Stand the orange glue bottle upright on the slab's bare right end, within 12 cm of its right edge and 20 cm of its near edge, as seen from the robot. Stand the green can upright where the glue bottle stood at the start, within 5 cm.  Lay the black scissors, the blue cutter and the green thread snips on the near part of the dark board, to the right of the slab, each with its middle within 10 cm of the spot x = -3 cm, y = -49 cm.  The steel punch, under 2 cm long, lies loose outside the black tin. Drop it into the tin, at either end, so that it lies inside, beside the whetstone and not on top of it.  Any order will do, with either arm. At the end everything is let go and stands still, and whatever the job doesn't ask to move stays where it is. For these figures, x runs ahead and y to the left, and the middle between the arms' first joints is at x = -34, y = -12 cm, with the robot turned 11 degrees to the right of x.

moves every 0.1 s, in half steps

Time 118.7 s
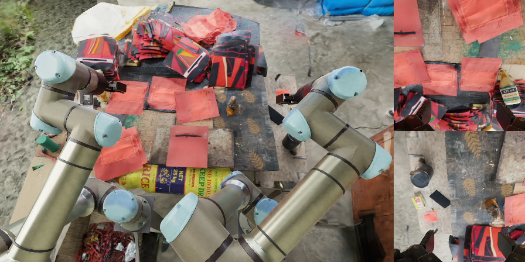C562 R588665367503588547400502503087 L419662378503587549400500506088

R496514506502498500500 L486508499498500500500
R489526513506494500500 L470516496496500500500
R476552526510488503500 L441534491492500501500
R469568534514484503500 L421544490488500501500
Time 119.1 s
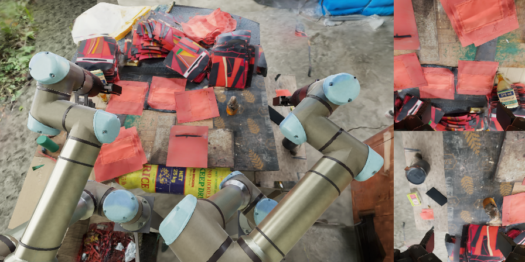C562 R585671370500587550400501499087 L412666377503588547400500506088

R458596545518478505500 L391560485484500501500
R454608550522476504500 L377568484482500501500
R447620558524472506500 L365576481482500501500
R447622558526472506500 L365576481482500503500
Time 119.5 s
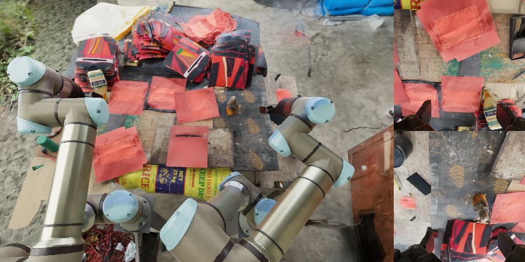C562 R577691379489579561401499484087 L390678374502593537400500506088

R445624560526472506500 L363576481482500501500
R445624560526474506500 L363576481480502502500
R447620564524474506500 L361574481480502500500
R449618564522472506500 L363572481482502503500
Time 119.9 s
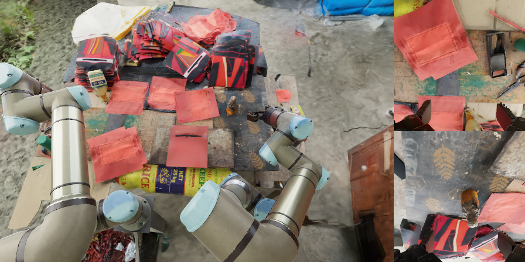C562 R568713390476568569406500467087 L365692370502597525400500507088

R453604562514482503500 L363574481482500501500
R457594559506492502500 L363572481482500501500
R468572552 L361574481480500500500
R474562546 L361574481482500503500
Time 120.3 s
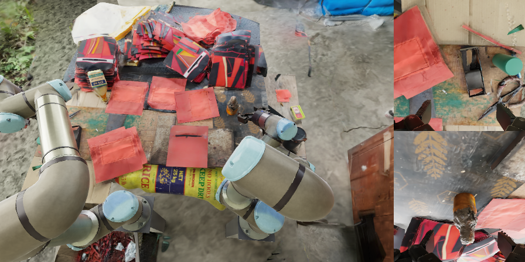C562 R561728400471564571408500462087 L344704367501599515400500508088

R483540537 L363578481480500502500
R486530529 L365578481482500503500
R493512515 L381578484484500501500
R497504508 L395578486488500501500
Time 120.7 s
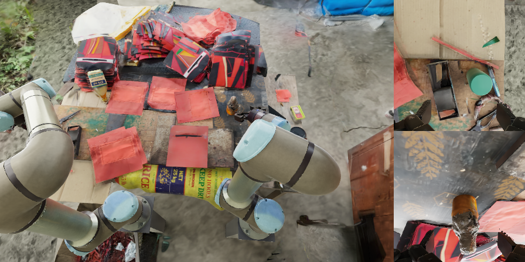C562 R558734405471565571408500462087 L320718364500600503400500508088

L423572490494500502500
L441568491
L470554496
L484546497
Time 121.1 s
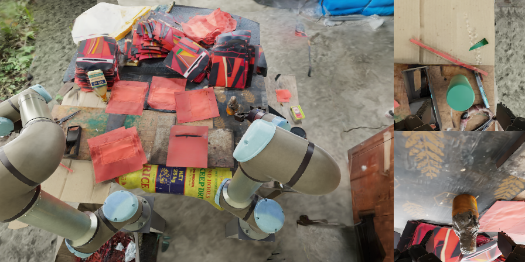C562 R558734405471565571408500462087 L308731363500600500400500508088

L498524498
L498512498
hold
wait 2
R491510509 L504520500
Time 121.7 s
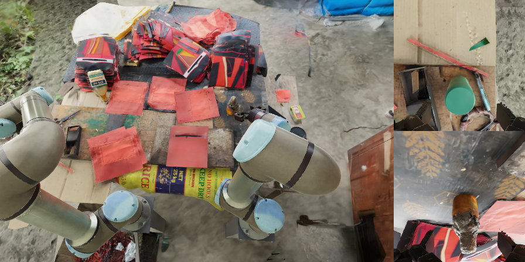C562 R558734405471564571408500462087 L308733362500600500400500508088

R484518521 L508538499
R473534538 L508560499
R470542548 L506568500
R470550552 L502558502
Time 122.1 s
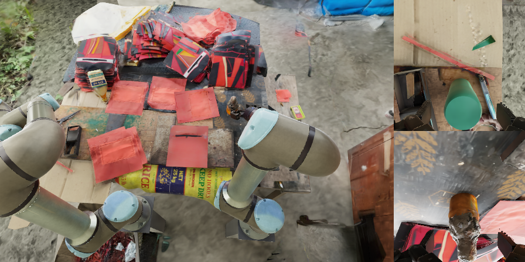C562 R554740412471564571408500462087 L309743362500600500400500508088

R476550552 L502544502
R480548549 L502518502498500498460
R480544547 L502506500498500498460
R485534533 L502492500500500500460
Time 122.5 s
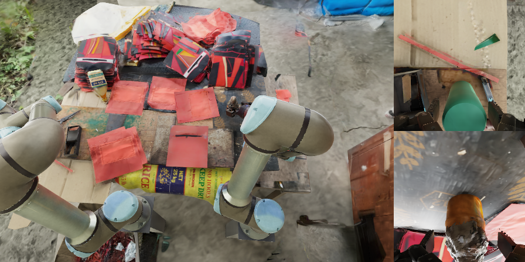C562 R550748421471564571408500462087 L309747362500600499400500508061

R488524523 L500492502500500500460
R495510510500500500460 L500490502500500500460
R496502504500500500460 L500490502500500500460
R500498500500500500460 L502482502500500500460
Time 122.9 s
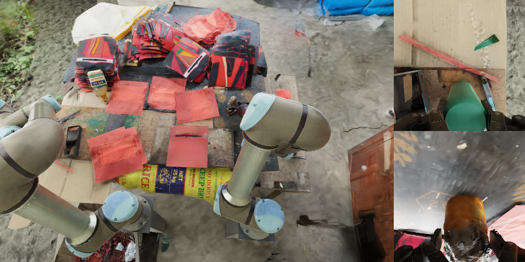C562 R549749423471564571408500462065 L309745362500600499400500508050

R500498500500500500460 L500470502502500500460
R500498500500500500460 L500456502
R500496500500500500460 L500450502
R500482500500500500460 L500456502
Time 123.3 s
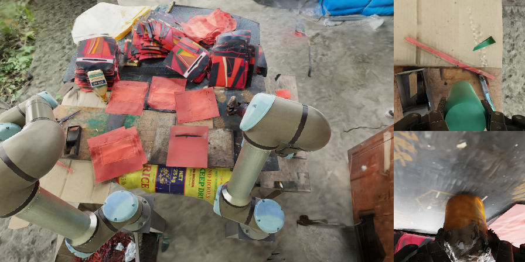C562 R549749423471564571408500462061 L309740362501600500400501508050

R500470500 L500468502
R500456500 L500484502
R500450500 L500492502
R500458500 L500496502
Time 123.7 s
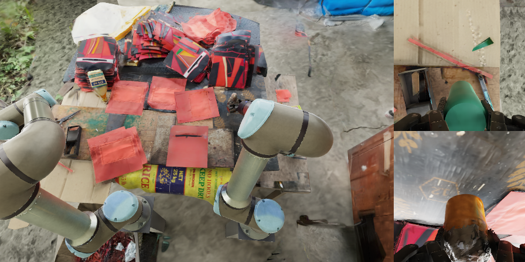C562 R549741423471564571408500462061 L309736362500600500400500508050

R500468500 L500496502
R500486500
R500492502
hold
